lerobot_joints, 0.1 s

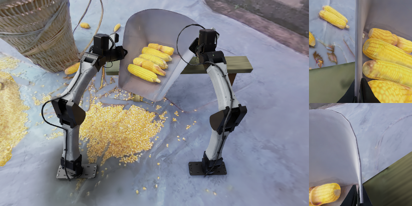R joints 11 109 127 -43 16 37, 531 -294 407, 91 -11 -40, -30 -83 -46, 4. L joints -20 124 134 -37 15 -24, 555 99 341, 73 -54 -42, -33 -82 47, 4. Camera -198 -28 944, 56 -4 -83, -3 -100 3
{"right_j1.pos": 11.3, "right_j2.pos": 108.7, "right_j3.pos": 126.9, "right_j4.pos": -43.1, "right_j5.pos": 16.4, "right_j6.pos": 37.5, "right_grip.pos": 4, "left_j1.pos": -20.0, "left_j2.pos": 123.5, "left_j3.pos": 134.3, "left_j4.pos": -36.7, "left_j5.pos": 14.5, "left_j6.pos": -24.4, "left_grip.pos": 4}

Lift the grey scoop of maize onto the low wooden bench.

{"right_j1.pos": 11.0, "right_j2.pos": 110.3, "right_j3.pos": 128.1, "right_j4.pos": -45.7, "right_j5.pos": 15.4, "right_j6.pos": 38.1, "right_grip.pos": 30, "left_j1.pos": -20.1, "left_j2.pos": 124.3, "left_j3.pos": 134.6, "left_j4.pos": -37.1, "left_j5.pos": 14.7, "left_j6.pos": -24.9, "left_grip.pos": 30}
